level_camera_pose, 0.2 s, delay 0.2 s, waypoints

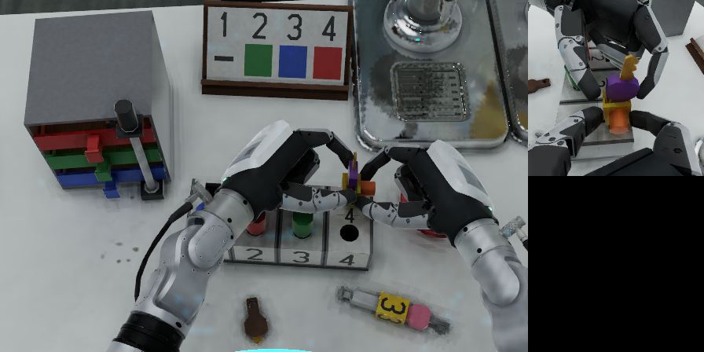R 102 751 393, -87 48 13, 15 0 99, 25, tips 11 112 168, 7 158 176, -1 112 105, -22 117 102, -41 128 102. L 81 735 397, 96 26 -11, 12 -1 99, 33, tips 13 109 163, 20 164 177, 17 111 102, 38 117 97, 57 126 93. Camera 843, -2 88 48, 100 3 0
R526688348413548513515500599025t500500500i500500500m500500500r500500500l500500500 L520684349596526489512499599033t500500500i500500500m500500500r500500500l500500500

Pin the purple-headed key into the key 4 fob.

R527688349413548514516501599032t500501500i500499500 L520684349596527489511499599041t500501500i500499500
